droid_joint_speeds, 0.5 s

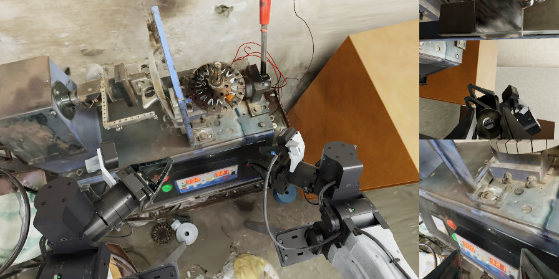R joints -4 38 8 -5 -42 -4, 224 -133 408, 65 62 -43, 53 -78 -32, 47. L joints -6 47 31 -14 50 -62, 236 76 523, 48 -82 -33, 10 -32 94, 21. Camera 122 17 1015, 28 -7 -96, -26 -97 0

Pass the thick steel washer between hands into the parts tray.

[1.28, -0.22, 0.09, 0.43, 1.12, 0.56, 0.51, -0.06, 0.00, 0.07, -0.03, -0.04, -0.14, 1.00]
